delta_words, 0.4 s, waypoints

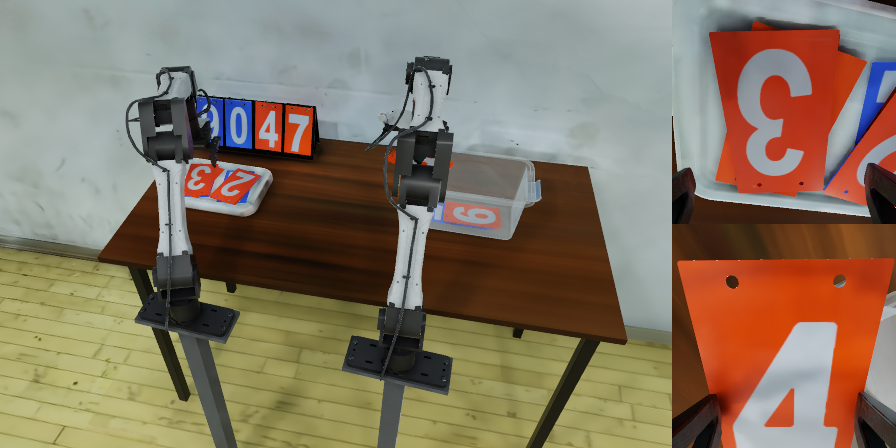R 192 736 1023, 4 98 19, 59 -18 79, 74. L -381 862 1185, 0 100 -1, 100 0 -4, 97. Camera 943, 0 68 74, 100 0 0

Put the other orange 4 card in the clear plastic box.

R right 140 down 25 away 19 ccw 19 tipright 8 close 3 L right 0 tipaway 0 open 1
